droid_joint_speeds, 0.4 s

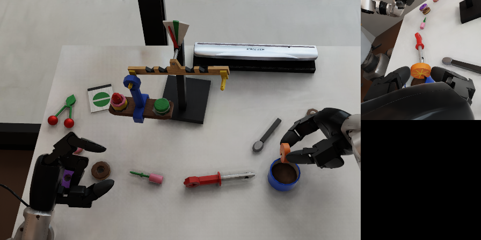R joints -44 -52 44 40 29 25 36, 305 -195 51, -27 88 -40, 84 1 -55, 32, tips -13 58 126, -14 99 124, -48 37 56. L joints -13 41 -42 34 -12 -65 34, 259 112 119, 5 -99 14, 76 13 64, 45, tips 25 58 123, 28 112 129, 51 42 48. Camera -3 -26 708, 50 2 -87, -2 -100 -4

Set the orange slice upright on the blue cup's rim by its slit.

[0.01, 0.06, 0.00, 0.10, -0.03, -0.07, 0.00, 0.74, 0.000, 0.000, 0.000, 0.000, 0.000, 0.000, 0.000, 0.000, 0.000, 0.00, 0.00, 0.00, 0.00, 0.00, 0.00, 0.00, 0.46, 0.000, 0.000, 0.000, 0.000, 0.000, 0.000, 0.000, 0.000, 0.000]
